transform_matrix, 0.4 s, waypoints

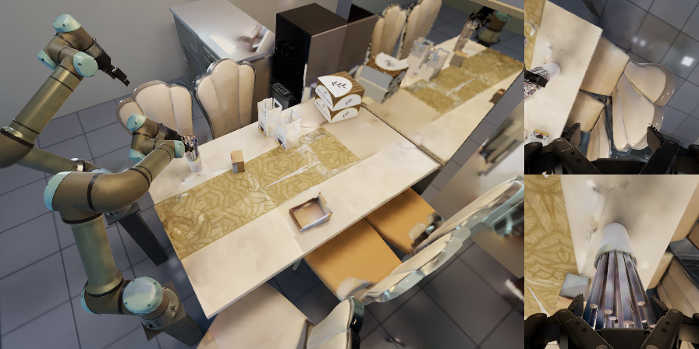R 428 301 195, 61 2 -79, -5 100 -1, 87. L 275 565 475, 32 13 -94, -39 92 0, 87. Camera 204 -728 1212, 34 51 -79, 84 -55 0
right matrix: -0.791 -0.049 0.610 0.428 -0.044 0.999 0.023 0.301 -0.611 -0.009 -0.792 0.195; gripper: 0.087
left matrix: -0.863 -0.392 0.318 0.275 -0.370 0.920 0.131 0.565 -0.344 -0.005 -0.939 0.475; gripper: 0.087

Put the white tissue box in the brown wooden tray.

right matrix: -0.805 -0.007 0.593 0.388 0.004 1.000 0.018 0.296 -0.593 0.017 -0.805 0.254; gripper: 0.088
left gripper: 0.088
